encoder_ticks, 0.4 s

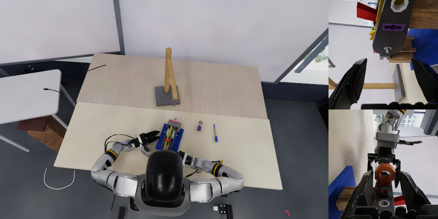R joints -29 -66 70 -17 -55 -15 -34, 191 -3 86, 28 96 0, -3 1 100, 36. L joints -25 53 -41 8 48 -38 23, 284 47 86, 44 -90 -2, -4 0 -100, 63. Camera -91 8 1041, 49 1 -87, 7 -100 2
1716,1302,2842,1858,1428,1881,1659,36,1766,2653,1579,2141,2591,1613,2315,63

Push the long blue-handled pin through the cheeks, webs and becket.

1721,1289,2843,1857,1425,1875,1645,34,1766,2653,1579,2141,2591,1613,2315,63
